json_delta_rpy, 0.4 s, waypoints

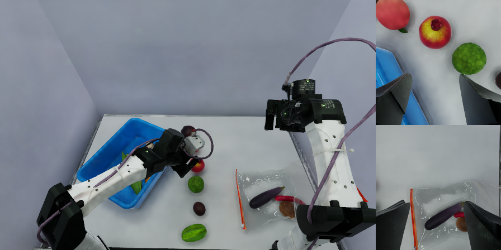R 391 -321 325, 65 -5 -76, -8 -100 -1, 72. L 332 21 170, 50 -52 -70, -80 -59 -14, 67. Camera -81 -7 864, 66 2 -75, 2 -100 -1

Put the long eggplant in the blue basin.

{"right": {"position": {"x": -0.2, "y": 0.0, "z": 0.5}, "grip": 0.79}, "left": {"position": {"x": -53.7, "y": -144.4, "z": -45.3}, "rotation": {"roll": -4.5, "pitch": 1.6, "yaw": -5.3}, "grip": 0.74}}
